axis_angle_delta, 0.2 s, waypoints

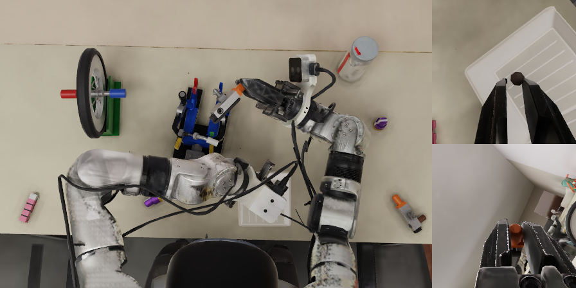R 347 -22 234, 20 85 49, 36 40 -84, 12. L 211 -83 52, 2 -57 -82, -78 50 -37, 10. Camera 72 8 938, 25 1 -97, 5 -100 0

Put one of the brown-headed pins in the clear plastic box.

right position: 0.0 0.0 0.0; rotation: 0.55 0.79 0.26 0.1; gripper: 0.0
left position: -0.2 -0.2 0.3; rotation: -0.48 -0.13 -0.87 0.4; gripper: 0.0
